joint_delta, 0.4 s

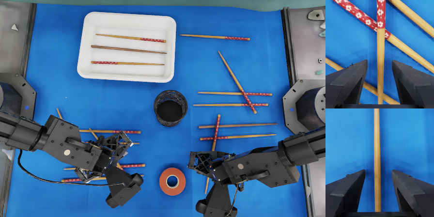R joints 26 16 29 1 45 -53, -156 -151 14, 0 0 -100, 19 98 0, 29. L joints -23 15 28 0 46 25, -138 141 18, 0 0 -100, -66 75 0, 26. Camera -133 2 665, 21 -1 -98, 2 -100 2

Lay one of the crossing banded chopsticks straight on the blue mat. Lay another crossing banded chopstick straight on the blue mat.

R500501502499499501499 L500502502501500498498
